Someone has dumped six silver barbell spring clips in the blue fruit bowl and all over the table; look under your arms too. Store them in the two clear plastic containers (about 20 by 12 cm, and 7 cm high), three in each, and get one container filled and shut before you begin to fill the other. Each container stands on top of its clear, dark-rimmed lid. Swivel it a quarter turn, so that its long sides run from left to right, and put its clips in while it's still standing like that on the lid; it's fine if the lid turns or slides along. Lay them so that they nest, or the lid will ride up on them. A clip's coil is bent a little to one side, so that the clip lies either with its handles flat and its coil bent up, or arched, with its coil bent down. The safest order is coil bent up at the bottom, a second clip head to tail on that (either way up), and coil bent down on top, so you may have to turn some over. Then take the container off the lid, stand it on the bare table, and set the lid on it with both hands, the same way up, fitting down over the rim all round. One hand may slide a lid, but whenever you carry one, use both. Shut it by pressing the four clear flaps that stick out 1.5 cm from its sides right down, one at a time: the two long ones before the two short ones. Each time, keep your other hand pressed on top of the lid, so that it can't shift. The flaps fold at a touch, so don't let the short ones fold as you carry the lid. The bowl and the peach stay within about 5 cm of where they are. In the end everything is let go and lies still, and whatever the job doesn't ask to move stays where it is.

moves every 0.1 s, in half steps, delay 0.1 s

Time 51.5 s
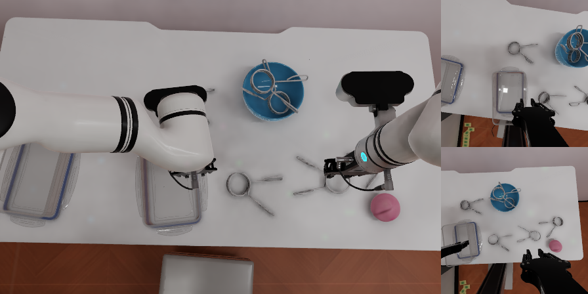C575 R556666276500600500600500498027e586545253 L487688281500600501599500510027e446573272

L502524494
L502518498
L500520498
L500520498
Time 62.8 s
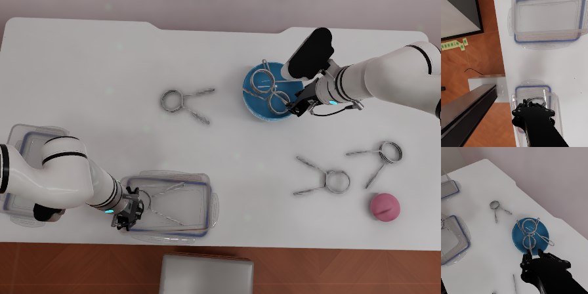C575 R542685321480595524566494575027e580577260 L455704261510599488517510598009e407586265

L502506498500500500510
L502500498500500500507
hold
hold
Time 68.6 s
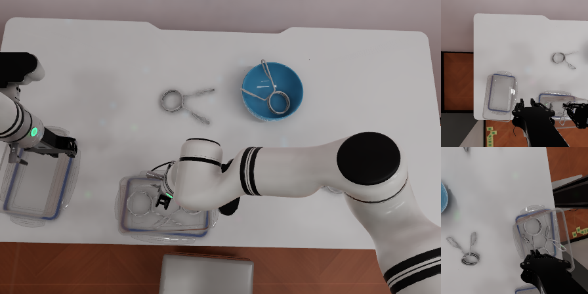C575 R469698274473596506472498404010e537591263 L422677290500600500600500498026e392563259

hold
hold
hold
hold
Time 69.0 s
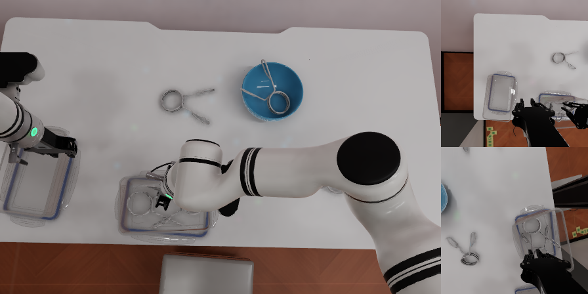C575 R469698274473596506472498404016e537590263 L422677290500600500600500498026e392564259

R504470498 L539518524508528494500
R510438498 L578534550517558489500
R546440506508472494500 L605544559521568485500
R582458510515446489500 L603546557523564487500
R604476509515438487500 L603548555524564491500
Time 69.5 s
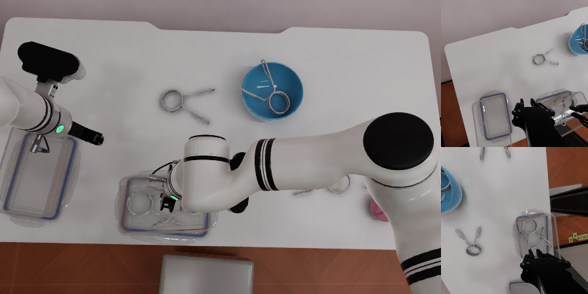C575 R474689272474597505487501401016e542583266 L436683301509599511591496460026e396570262

R604484509515436487500 L603546555526564491500
R604490507513436487500 L603546555528564493500
R600490507511434487500 L601546555530562497500
R602490505509434486506 L606546553532562500500
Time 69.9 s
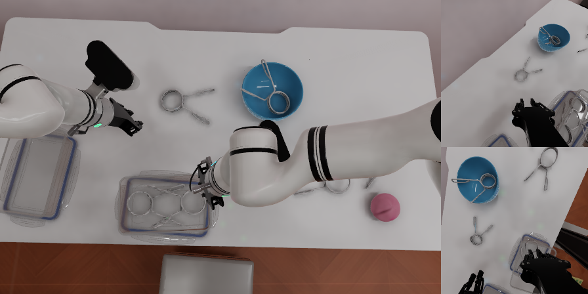C575 R495686273482598503538510408016e554575268 L456692314521595524562506422026e405582265

R602488503509434486506e564476493 L608546553532562500500
R602490503507434488505e565478489 L567530529518534499500
R604492505505434488500 L528512503
R604490505505436488500 L504502498
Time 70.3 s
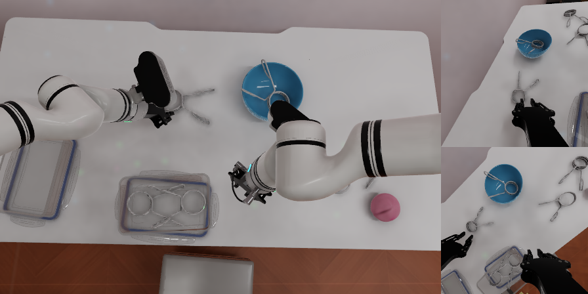C575 R515684273490599501580509441022e566570267 L471698322530590531534520408026e415592265

R602488503503434488500
R602490501501434488500
R600490503500434490500
R560492501500464494500
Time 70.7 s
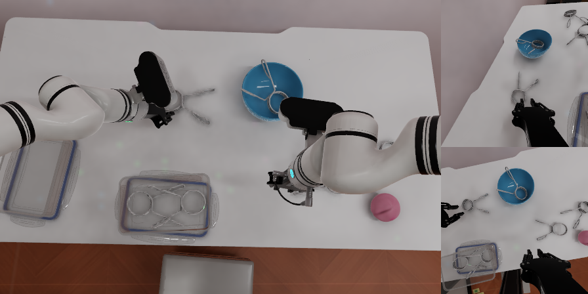C575 R536683273498600500599502490022e575564264 L471699322530590531534520408026e415592265

R522496501
hold
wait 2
L506520506
L511538513500498500500
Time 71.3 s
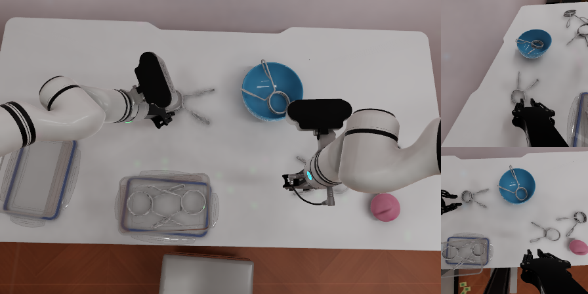C575 R541682273500600500600500499022e578562262 L471699323530590532534521408026e416593265

L515548511
L516550509
L512540505
L510530498496496500500
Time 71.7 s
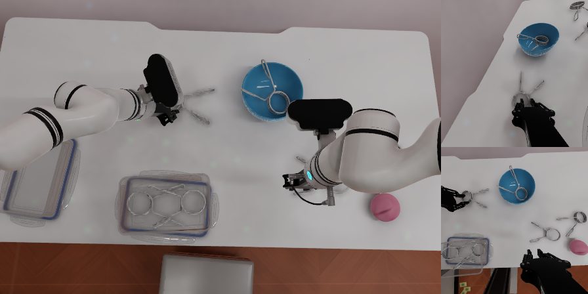C575 R541682273500600500600500499022e578562262 L474707327530590532534522408026e424600263

L508518498498498500485
L508512498498498500485
L504506498498498500479
L504502498500500498487
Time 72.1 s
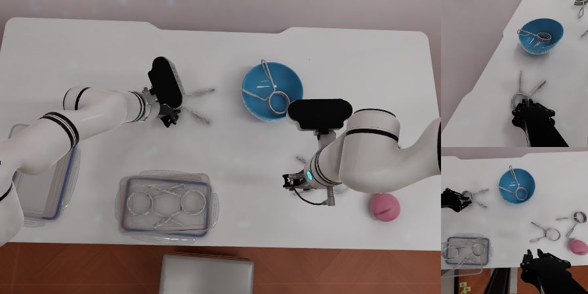C575 R541682273500600500600500499022e578562262 L475711327529590532535521409010e430603261

L500500498500500498495
L498500498500500500495
L498500502500500500495
hold
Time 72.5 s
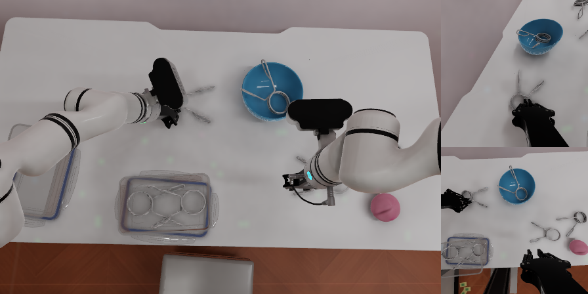C575 R541682273500600500600500499022e578562262 L475711326530590532535521409006e430603261

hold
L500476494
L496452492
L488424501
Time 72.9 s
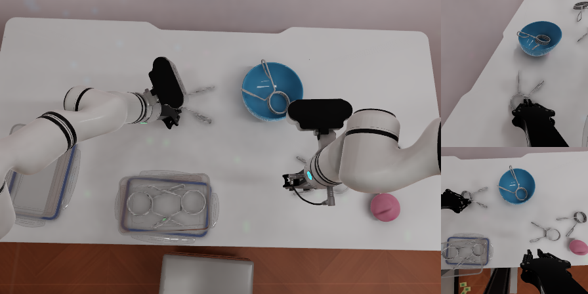C575 R541682273500600500600500499022e578562262 L476708325530590531537519409006e427601263

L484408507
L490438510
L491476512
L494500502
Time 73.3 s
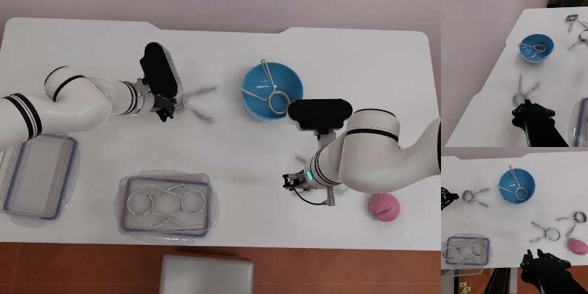C575 R541682273500600500600500499022e578562262 L474696325530590532536520409000e417591267

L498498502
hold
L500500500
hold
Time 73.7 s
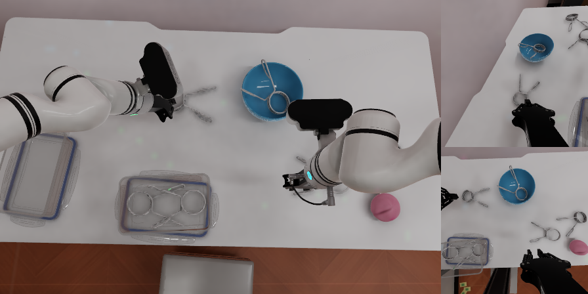C575 R541682273500600500600500499022e578562262 L474696325530590532536520409000e417590267

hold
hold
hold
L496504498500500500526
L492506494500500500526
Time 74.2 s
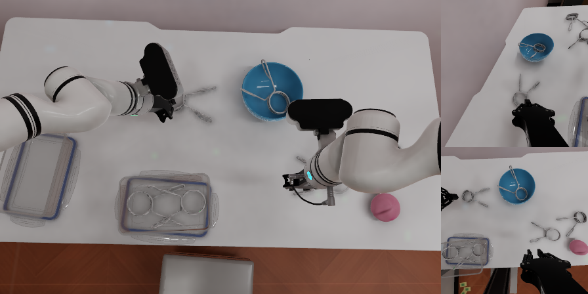C575 R541682273500600500600500499022e578562262 L474696325530590532535521409003e417590267

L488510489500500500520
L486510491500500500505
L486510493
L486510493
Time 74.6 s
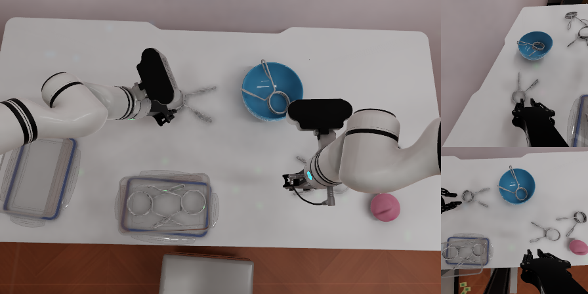C575 R541682273500600500600500499022e578562262 L472697323530590532535520409026e415591266

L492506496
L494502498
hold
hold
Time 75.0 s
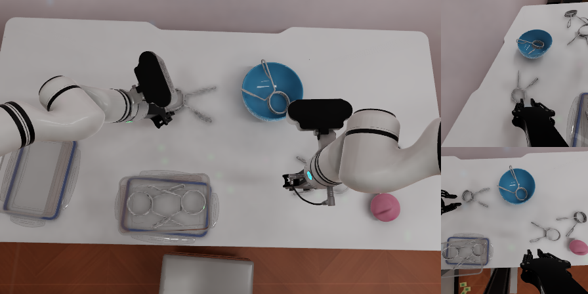C575 R541682273500600500600500499022e578562262 L471698322530590532535521409027e415592265

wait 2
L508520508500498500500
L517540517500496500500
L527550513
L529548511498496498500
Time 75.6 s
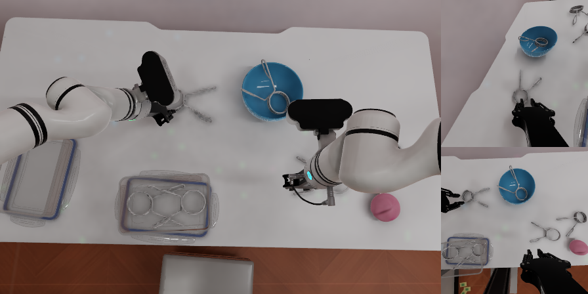C575 R541682273500600500600500499022e578562262 L472703325529590533536522409027e420596264

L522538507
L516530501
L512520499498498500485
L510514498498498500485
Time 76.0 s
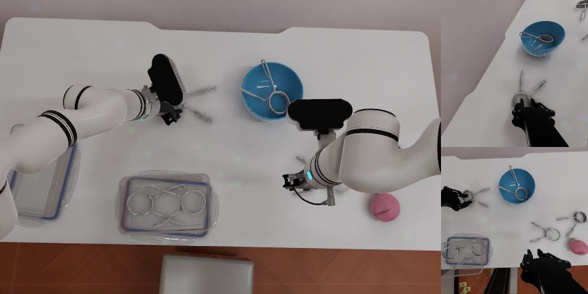C575 R541682273500600500600500499022e578562262 L475710328529590533537521410024e429603262

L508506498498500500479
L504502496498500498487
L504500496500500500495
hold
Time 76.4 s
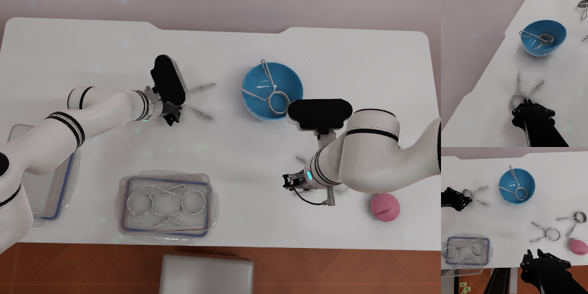C575 R541682273500600500600500499022e578562262 L476711328529590533538520410006e433604261

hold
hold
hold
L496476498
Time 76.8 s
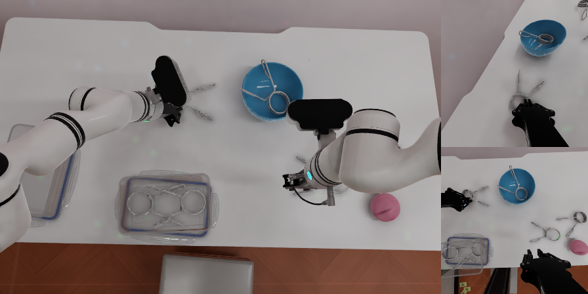C575 R541682273500600500600500499022e578562262 L476711327529590533538521410006e431603262

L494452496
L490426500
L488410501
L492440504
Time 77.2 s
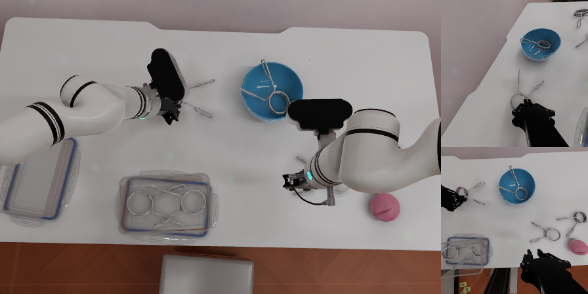C575 R541682273500600500600500499022e578562262 L476700326529590532539519410006e423596265

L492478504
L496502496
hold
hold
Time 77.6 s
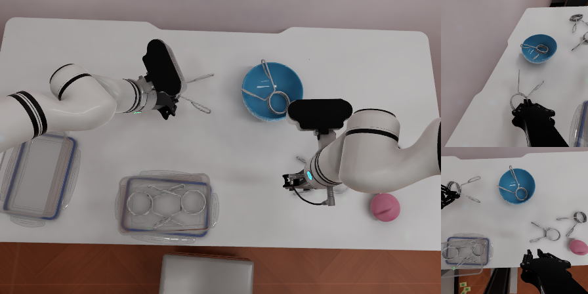C575 R541682273500600500600500499022e578562262 L475695326529590533538521410005e419590267

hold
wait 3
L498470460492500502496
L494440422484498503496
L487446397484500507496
